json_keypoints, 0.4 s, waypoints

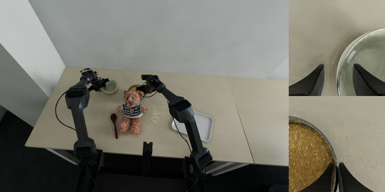R 463 13 68, 29 19 -94, 17 -97 -14, 5. L 484 348 43, 27 -12 -96, 49 -84 24, 36. Camera -195 -11 961, 57 3 -82, 7 -100 1
{"right": {"points": [427.5, -9.5, 180.6, 460.6, 25.2, 69.9, 465.0, 0.3, 66.3]}, "left": {"points": [452.0, 362.1, 158.2, 498.1, 324.1, 50.3, 470.5, 371.3, 36.6]}}

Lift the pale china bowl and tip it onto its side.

{"right": {"points": [427.8, -9.0, 187.1, 462.4, 24.4, 76.7, 465.9, 5.0, 73.7]}, "left": {"points": [452.0, 362.1, 158.4, 498.0, 324.4, 50.5, 470.7, 371.2, 37.0]}}
